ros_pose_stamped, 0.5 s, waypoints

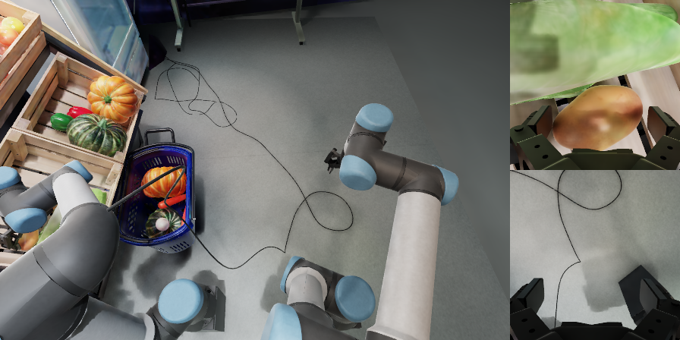R 333 -249 630, 3 -2 -100, -66 -75 -1, 85. L 203 803 497, -25 31 -92, -94 17 31, 85. Camera -96 24 1362, 54 1 -84, -1 -100 -2
right_pose: {position: {x: 0.3335, y: -0.2494, z: 0.6295}, orientation: {x: 0.935, y: -0.354, z: 0.019, w: 0.002}}
right_gripper: {position: 0.0850}
left_pose: {position: {x: 0.2026, y: 0.8035, z: 0.4965}, orientation: {x: 0.612, y: -0.765, z: -0.202, w: 0.000}}
left_gripper: {position: 0.0848}

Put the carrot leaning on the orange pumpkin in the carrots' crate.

left_pose: {position: {x: 0.2034, y: 0.7949, z: 0.5268}, orientation: {x: 0.612, y: -0.765, z: -0.201, w: 0.000}}
left_gripper: {position: 0.0850}
